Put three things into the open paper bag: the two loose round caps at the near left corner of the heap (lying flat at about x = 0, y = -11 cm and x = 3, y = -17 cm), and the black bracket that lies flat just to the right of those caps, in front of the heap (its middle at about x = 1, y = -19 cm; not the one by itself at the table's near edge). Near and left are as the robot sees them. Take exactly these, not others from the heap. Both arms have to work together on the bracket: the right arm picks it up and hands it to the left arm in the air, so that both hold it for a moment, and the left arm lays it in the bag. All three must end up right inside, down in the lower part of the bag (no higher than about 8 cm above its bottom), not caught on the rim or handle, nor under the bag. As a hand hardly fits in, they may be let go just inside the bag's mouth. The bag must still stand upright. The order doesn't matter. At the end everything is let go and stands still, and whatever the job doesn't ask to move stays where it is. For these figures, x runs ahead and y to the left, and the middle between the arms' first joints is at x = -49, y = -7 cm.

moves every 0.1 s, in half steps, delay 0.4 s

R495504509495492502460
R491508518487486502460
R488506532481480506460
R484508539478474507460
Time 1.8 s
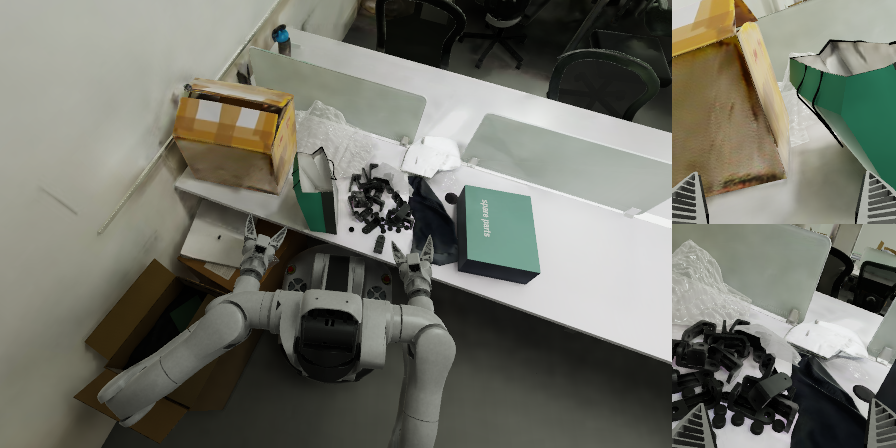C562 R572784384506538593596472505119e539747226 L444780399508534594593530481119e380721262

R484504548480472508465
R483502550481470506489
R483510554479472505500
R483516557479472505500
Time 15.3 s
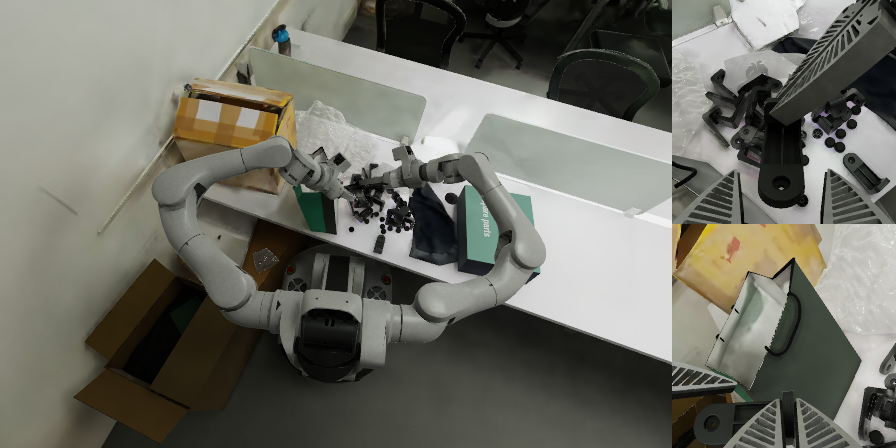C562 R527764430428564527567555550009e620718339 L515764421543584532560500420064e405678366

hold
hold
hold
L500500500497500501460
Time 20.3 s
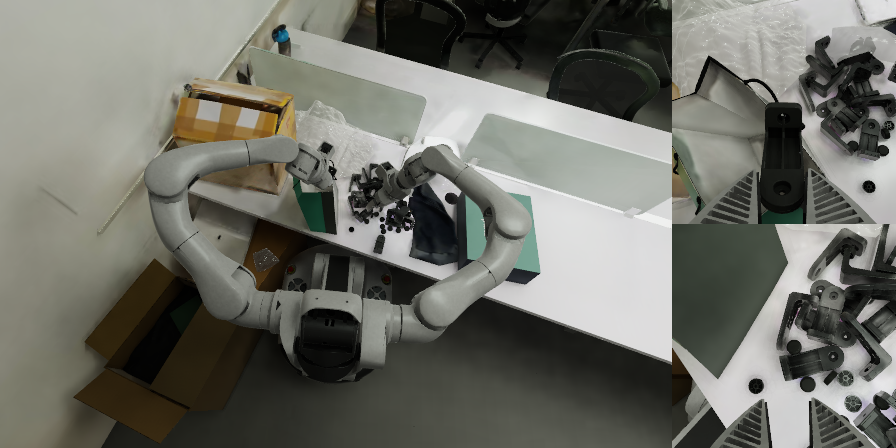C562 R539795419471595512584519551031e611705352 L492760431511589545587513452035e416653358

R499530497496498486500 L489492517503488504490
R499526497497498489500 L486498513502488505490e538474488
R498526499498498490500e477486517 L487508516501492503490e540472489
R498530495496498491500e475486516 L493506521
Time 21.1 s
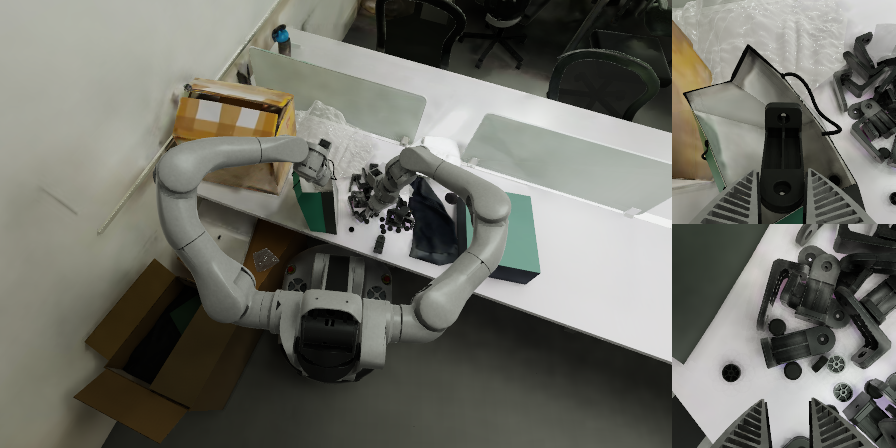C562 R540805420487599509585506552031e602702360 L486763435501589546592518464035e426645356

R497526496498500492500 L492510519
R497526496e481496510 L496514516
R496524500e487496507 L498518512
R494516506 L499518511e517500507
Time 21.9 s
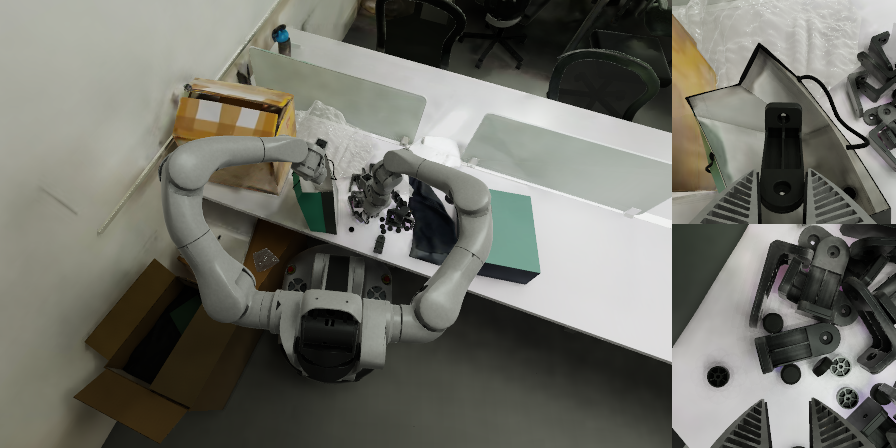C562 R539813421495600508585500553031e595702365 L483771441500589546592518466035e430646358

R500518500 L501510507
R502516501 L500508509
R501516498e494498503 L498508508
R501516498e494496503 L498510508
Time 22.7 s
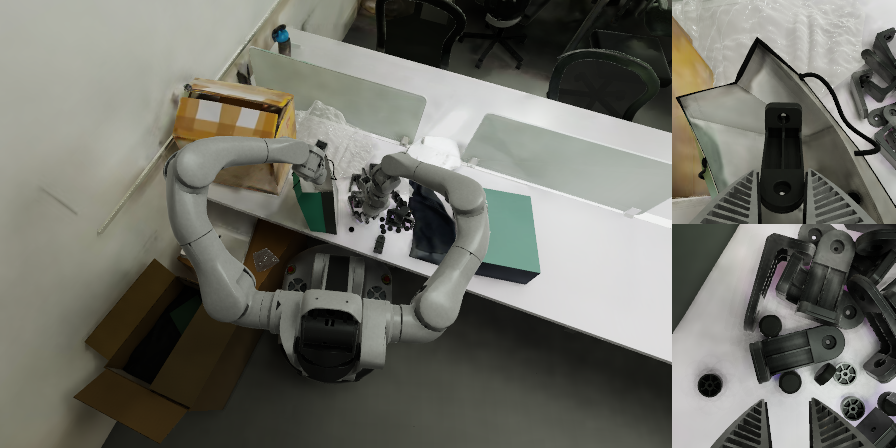C562 R539819421495600507585500552031e593704365 L484775443500589546592518466035e432648360

R500516500 L499508506
R502516501 L499508506
R502514501 L499508506
R501510498 L499504506
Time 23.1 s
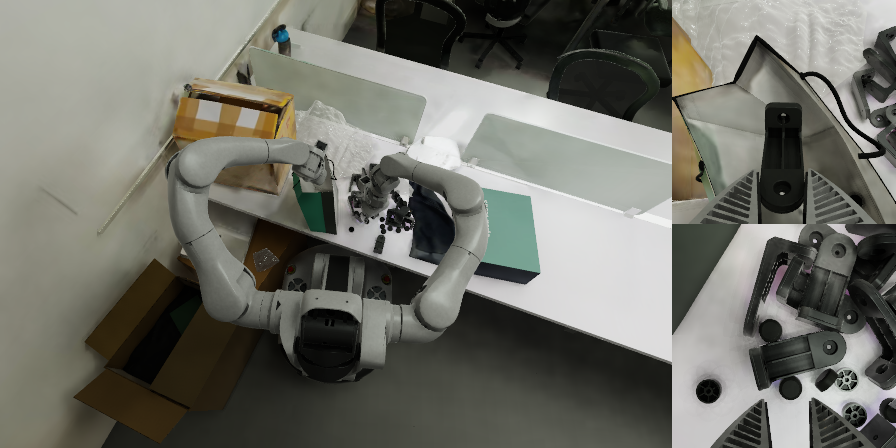C562 R538820422495600508585500553031e593704366 L483776444500589546592518466035e433649361

R502506496 L500500504
R502504496 L498500504
R502504496
R503504499
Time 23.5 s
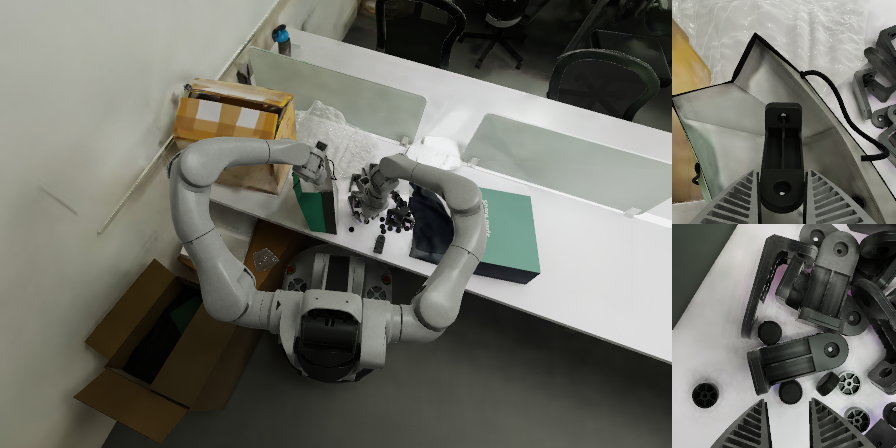C562 R538821422495600508585500553031e592705366 L483778445500589546592518466035e433650362

R501504498
hold
hold
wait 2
R502504501 L501502503
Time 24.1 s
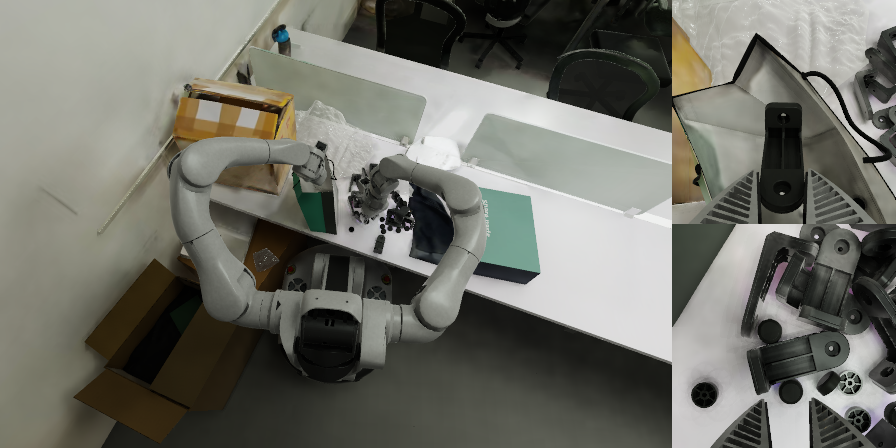C562 R538822422495600508585500553031e592705366 L483778445500589546592518466035e433650362

R502506501 L500506504
R502506501 L500510504
R501506503 L501510503
R501508503 L501508503
R500508500 L500508504
R500508500 L500510504
R499508502 L501510503
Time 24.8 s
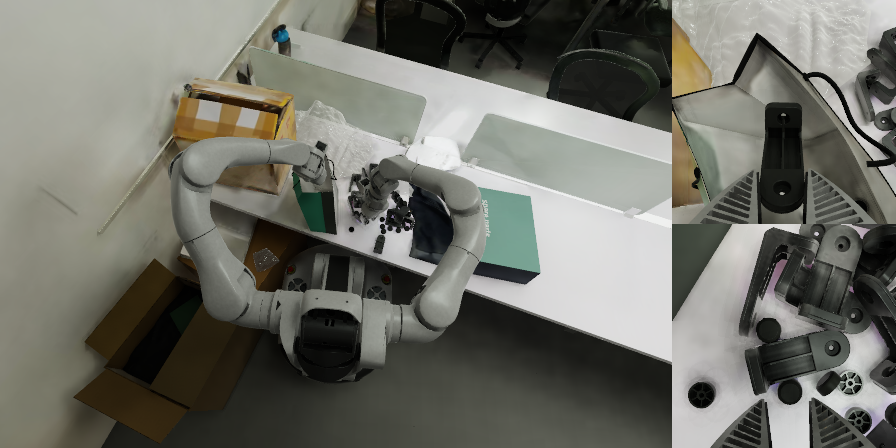C562 R539823422495600508585500553031e592706366 L483779446499589546592518466035e433651363

R499508502 L501508503
R497508501 L500508504
R497508501 L500510504
R499508502 L500510504
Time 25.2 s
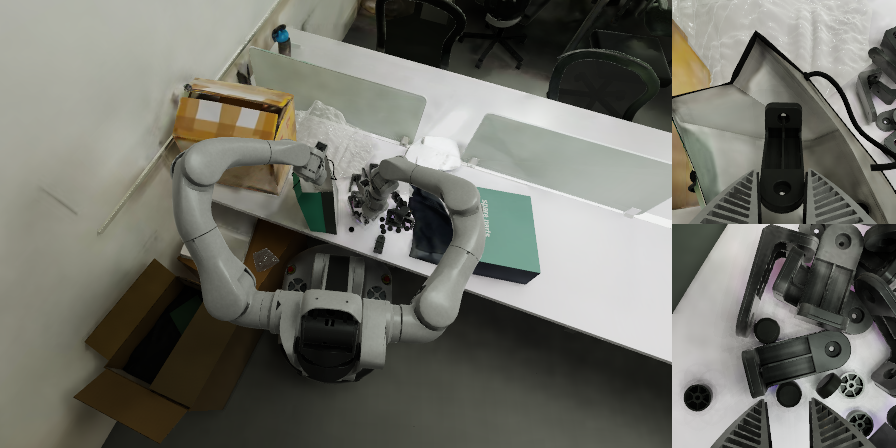C562 R539825422495600508585500553031e592707366 L483781447499589546592518466035e434652364

R499506502 L500508504
R498506504 L500508504
R498504504 L501510503
R498504504 L501510503
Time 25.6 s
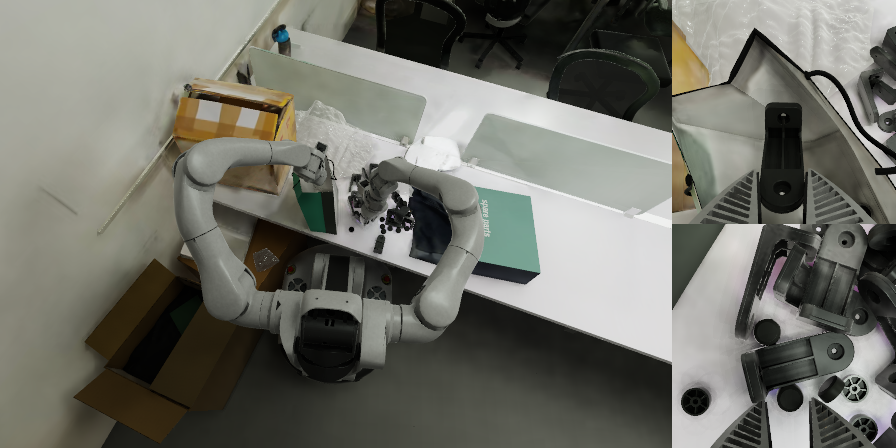C562 R538826423495600508585500553031e591708366 L483783448500589546592518466035e435653365

L499506502
hold
hold
hold
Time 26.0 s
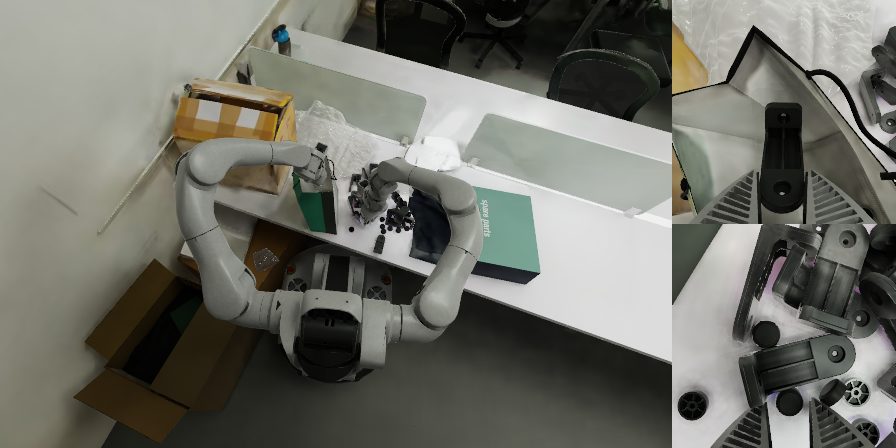C562 R538827423495600508585500553031e591708367 L483784449500589546592518466035e435654366

R500500500499500502469 L500500500500498500514
R500500500499500502469 L500500500500498500512
R501500498500500500481 L501500498500500500510
R501500498500500500481
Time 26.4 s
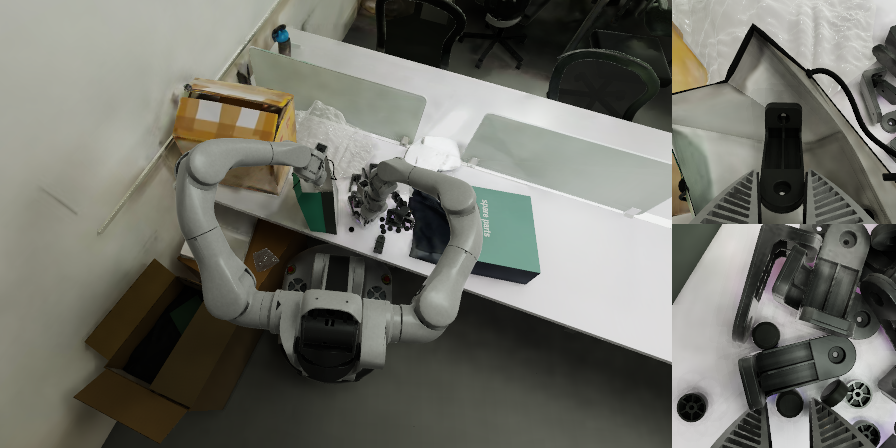C562 R538827423495600508585500553026e591709367 L483784449499589546592518466035e435654366

R499500497500500500481
R499500497
R498498499
hold
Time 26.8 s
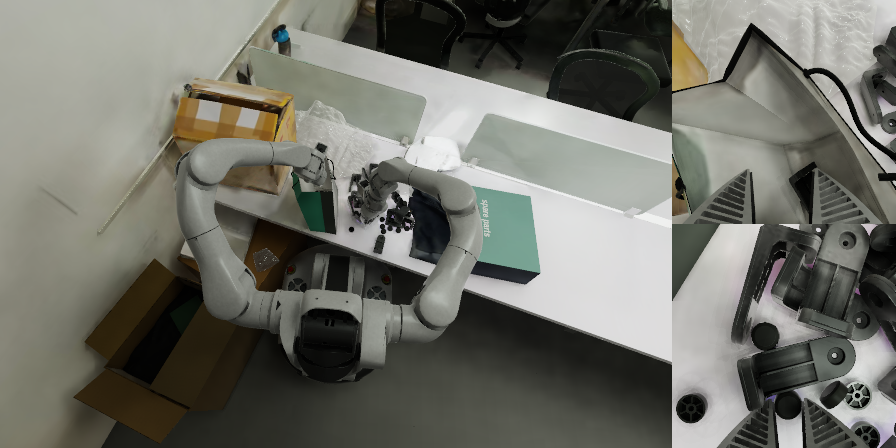C562 R538827423495600508585500553020e591709367 L483784449499589546592518466045e435654366

hold
hold
R501472494 L501476489
R502446492 L501452478
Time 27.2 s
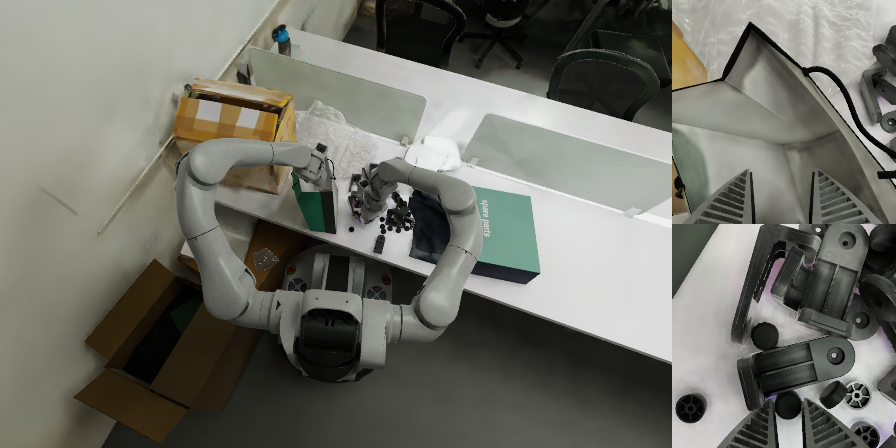C562 R538827423495600508585500553020e591707366 L483785448499589546592518466045e435653365

R500410496501500503490 L499426463
R493388501504500505490 L497412458
R487378507509500505490 L485406456501502498500
R485378510511500506490 L472408455501506498500
R482378513511498508490 L454416455500510496500
R480380512511498508490 L443424458499514493500
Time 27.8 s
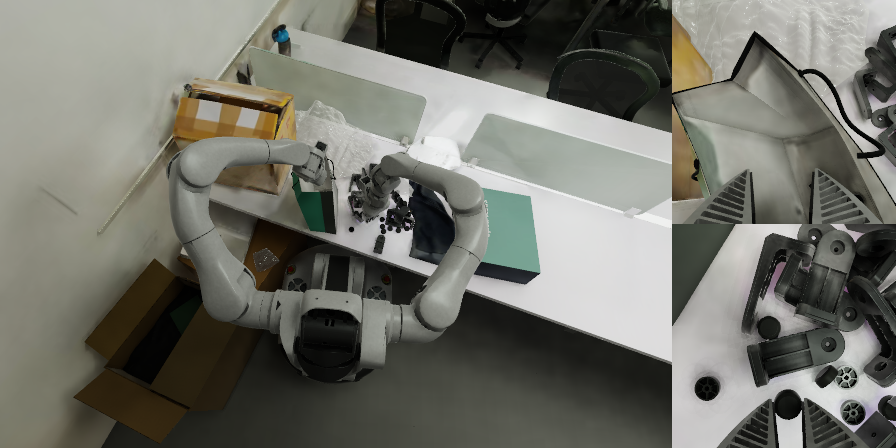C562 R539814422494600508585500553020e594701365 L483773442499589546592518466045e430647359

R468384513512500507490 L439432461498514490500
R458386516514500508490 L440436464498514490500
R459420517510500507490 L459456474499508493500
R470454514506500506490 L479474484500504496500e459518478
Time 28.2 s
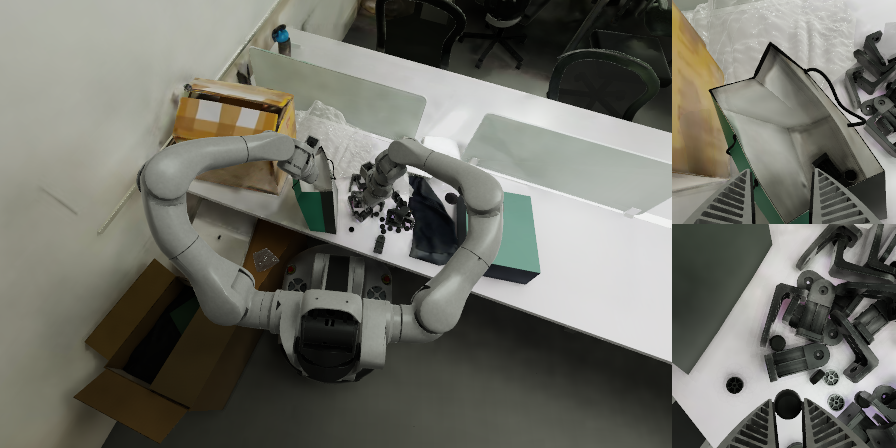C562 R535789423490598516585500553020e598688361 L473755432506589545590515459045e416642344

R473472508 L486484488499504497500e472516489
R470474509504500502490 L483488489
R470472509 L484486492498504499500
R470472509504500505490 L484486492
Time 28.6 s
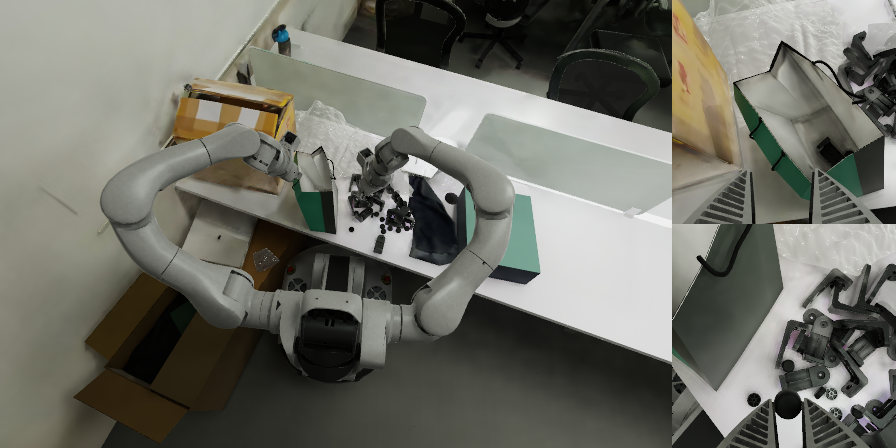C562 R530777426487597521585500553020e597681359 L467748428511589545588512454045e405644336

R470472509504500505490 L485486490499504497500
R477478506 L490488493
R474482507 L490492493
R468484508504498502490 L488492493498502499500
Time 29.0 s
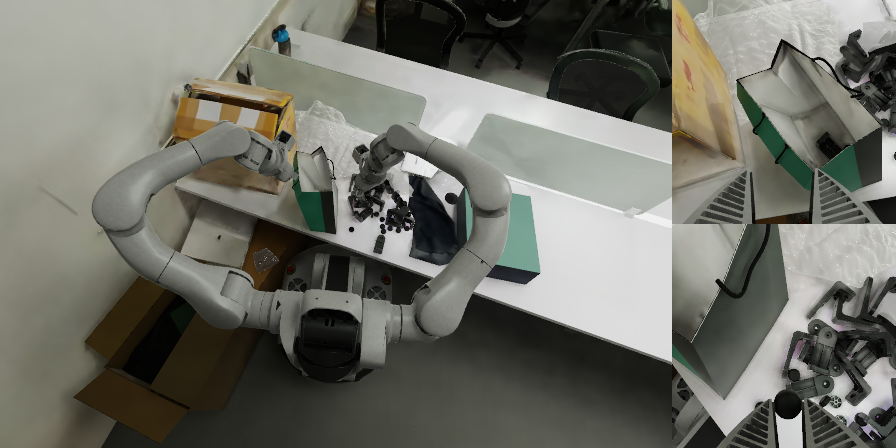C562 R525773427486596523585500552020e595679360 L464746426513589544587511452045e400646333

R464484508 L488490493
R464484508503500504490 L488488493499502497500
R465484511 L489488492
R465484511503500504490 L489488492499504497500
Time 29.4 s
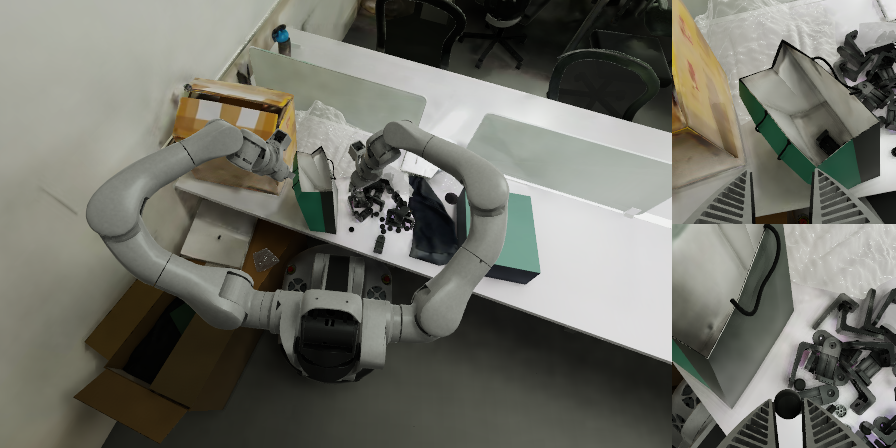C562 R520771429485596524585500553020e592678361 L461743425515589543586510450045e397647331

R464484508 L489490492
R470488505503500504490 L492492494
R469490506 L493492496
R468492505 L491492495498502499500
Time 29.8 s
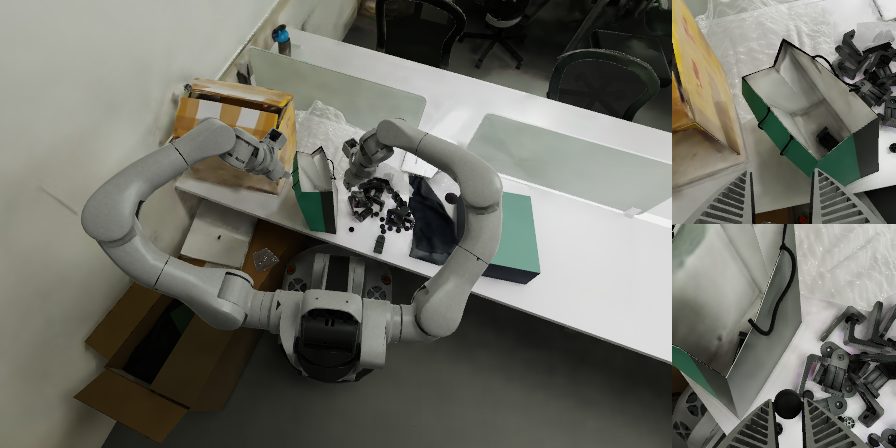C562 R515769430484595525585500553020e589677362 L459742424516589543585509448045e395648329

R462492507504498502490 L492492494
R462494507 L492492494499502497500
R463496505 L492492494
R463496505501500503490 L491490495e500494484
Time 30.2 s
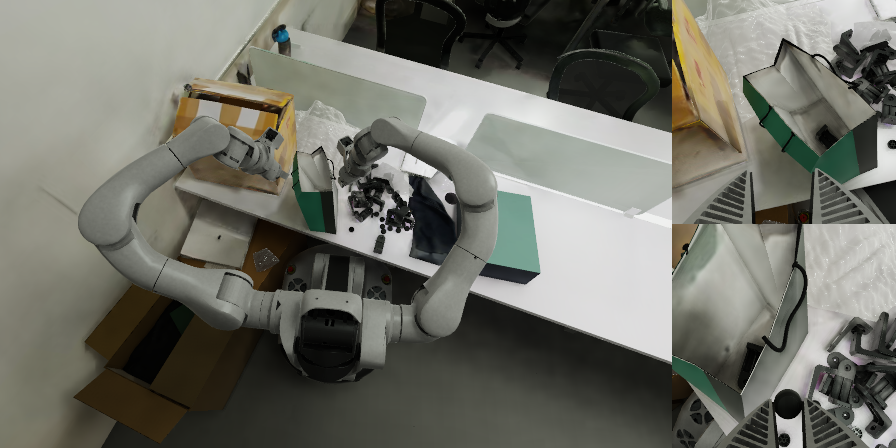C562 R511768432484595527585500552020e586676364 L457740423517589542585509447045e394650328

R463494505 L491490495499502497500e502490483
R469494504503500504490 L493488496
R469496504 L496492495
R466500505 L496496495500502500500
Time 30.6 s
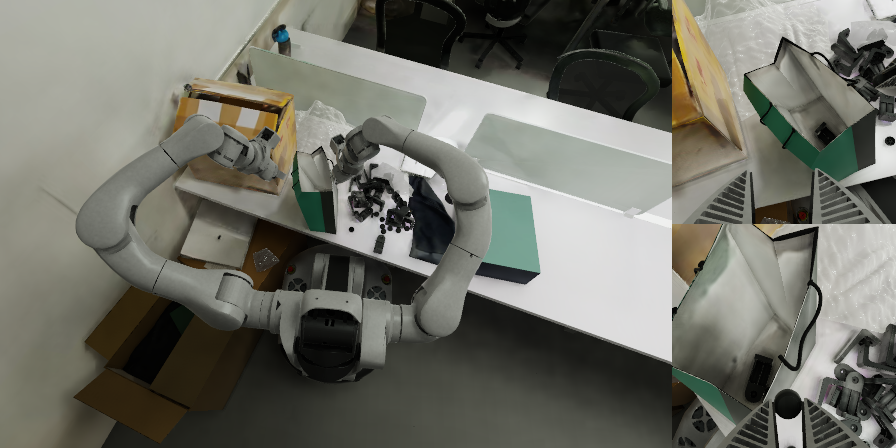C562 R505767433483595528585499553020e582676365 L456739422519589542584507447045e392650326

R462500507500500504490 L494496494
R463500505 L494494494e504490488
R461498504503500504490 L495494497e507488488
R460498506 L496490500500502500500
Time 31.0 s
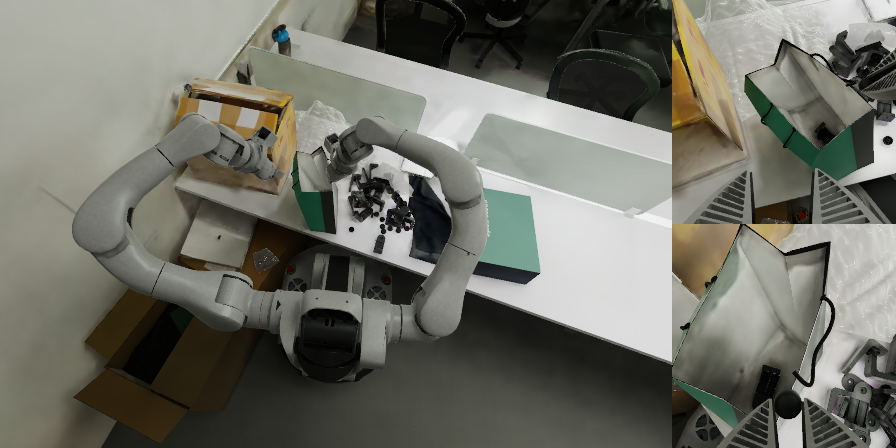C562 R500767435483594530585499553020e579677366 L455738421520589542584507446045e392649324

R461498504e480518512 L496492498
R470498502e485518510 L496496495
R478514499 L497498496
R478518504499498502490 L496498498e508486486
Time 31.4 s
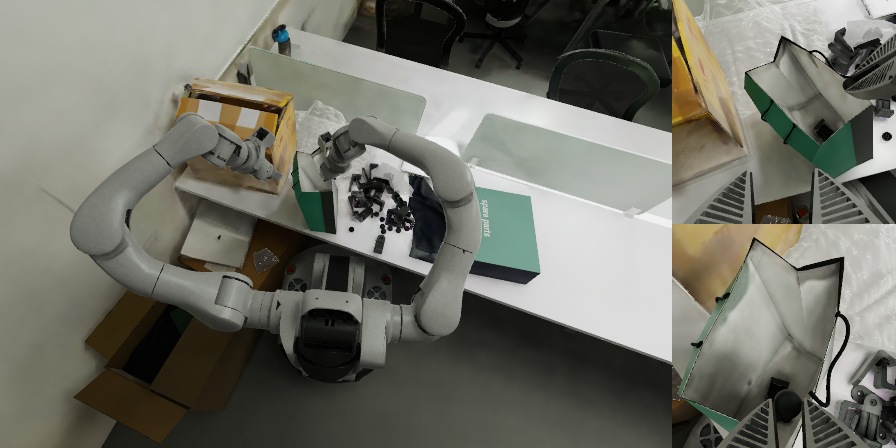C562 R493767437482593532585499552020e574678368 L454736421520589542583507445045e393649322

R477520506 L497498496e511482483
R477520508 L498490499
R476520512 L498494499501502498500
R474520511501500503490 L496498498
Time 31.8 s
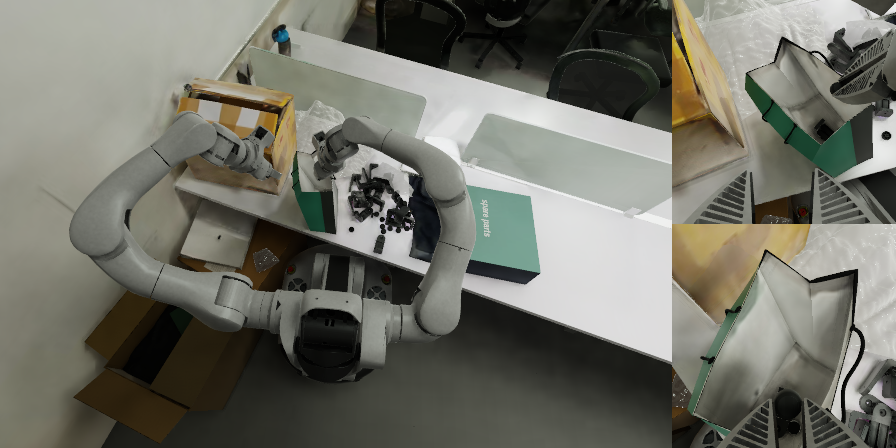C562 R490769438482593531585499552020e571681370 L453737420520589540583506444045e393648322

R475518509 L498498495e509486487
R481514506 L499496497e516480486
R488514505 L501492503
R490516506
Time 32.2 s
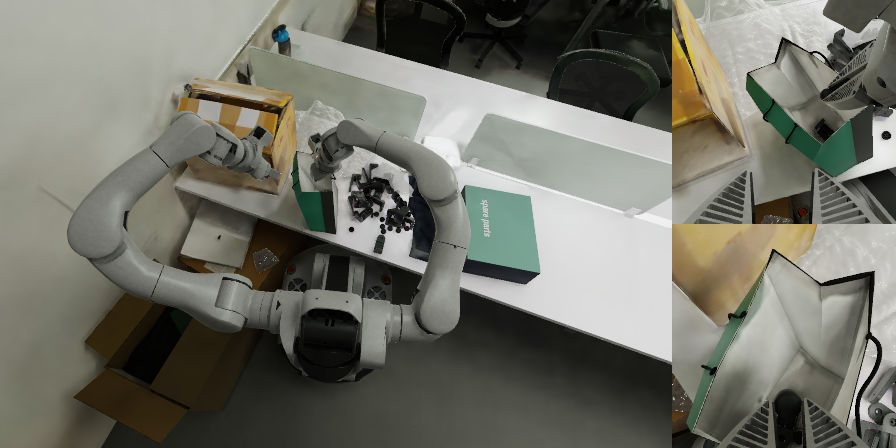C562 R486774441481593532585500553020e567684371 L452736420521589541583506444045e394646320

R492516507
R493516505
R494516506
R497516505 Le508490493
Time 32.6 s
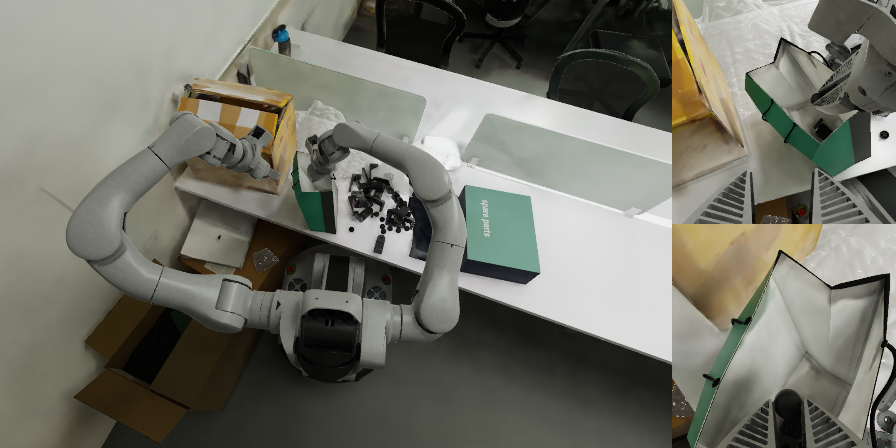C562 R484776442481593532585500553020e565687372 L453735420521589541583506444045e395645319

R497514505e501518503 Le511488492
R495512504
R496510500
R496508500
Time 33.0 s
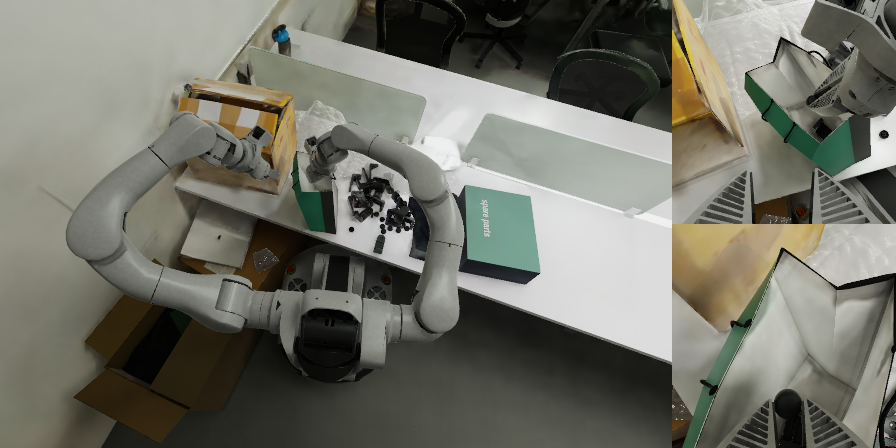C562 R483779443480593532585500553020e564689372 L452736420522589540583506444045e395645319

R495508502
R494508503
R494508503
R495508502
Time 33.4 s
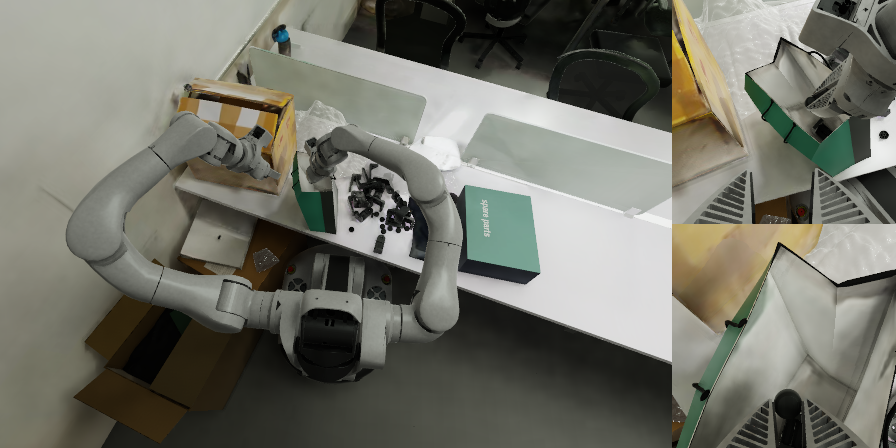C562 R483781444481593532585500552020e564691373 L453735420521589541583506444045e396644318

R495510502
R496510503
R496510503
R498510504
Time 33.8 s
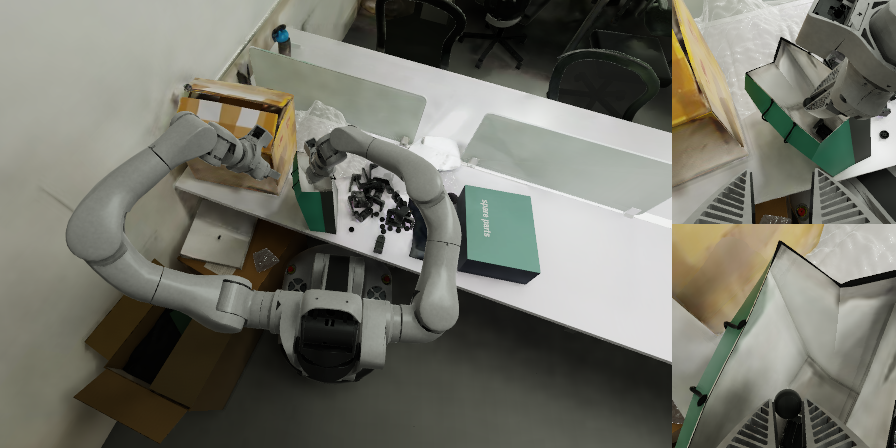C562 R482783444481593532585500553020e563692373 L453735420521589541583506444045e396643318

R498506504
hold
hold
hold
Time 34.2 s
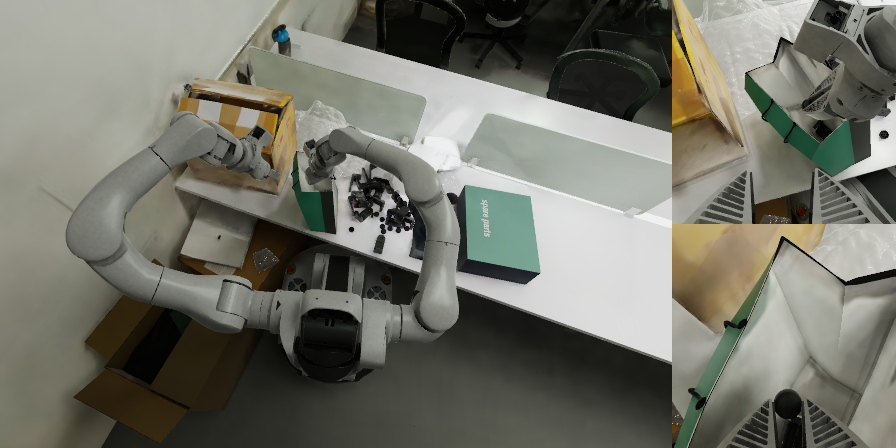C562 R482785445480593532585500553020e562694373 L453735420521589541583506444045e396643318

R500498500500500500516
R501496498500500500516
R511452483500500500515
R521410468
R538398454500502500500
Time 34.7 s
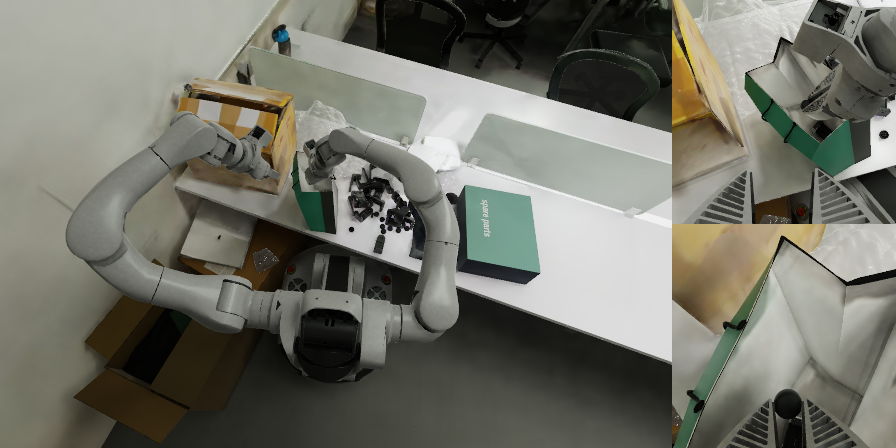C562 R482785445480593532585500553020e563693373 L453735420521589541583506444045e396643318

R553410447498504499500e569440476
R559442450496508500500e568454475
R558470454496508500500
R562486456495510497500
